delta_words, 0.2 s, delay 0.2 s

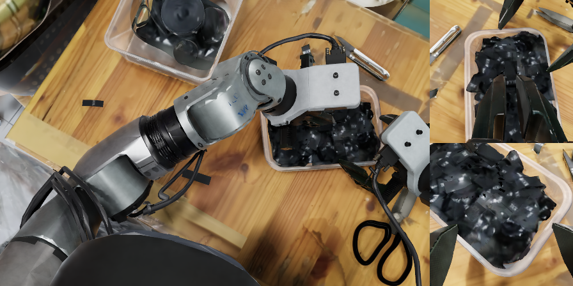R 211 673 151, -53 65 54, 71 0 70, 82. L 149 630 177, 70 71 -3, -3 -1 -100, 9. Camera 723, 0 98 22, 100 0 0

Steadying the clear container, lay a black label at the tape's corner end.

R down 4 near 2 tipnear 1 L right 1 up 3 tipaway 0 close 9
